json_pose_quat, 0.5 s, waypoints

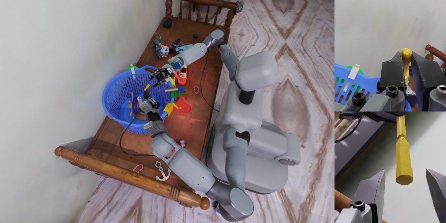R 519 90 454, 23 93 29, 65 -37 67, 34. L 506 174 504, 58 -81 5, -74 -50 45, 8. Camera 241 638 1180, 16 -49 -86, -95 -31 0
{"right": {"position": [0.519, 0.090, 0.454], "rotation": [0.223, -0.295, -0.517, -0.772], "gripper": 0.034}, "left": {"position": [0.506, 0.174, 0.504], "rotation": [0.471, 0.669, -0.164, 0.551], "gripper": 0.008}}

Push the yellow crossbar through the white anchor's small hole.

{"right": {"position": [0.524, 0.113, 0.462], "rotation": [0.224, -0.294, -0.517, -0.772]}, "left": {"rotation": [0.472, 0.668, -0.164, 0.551], "gripper": 0.000}}
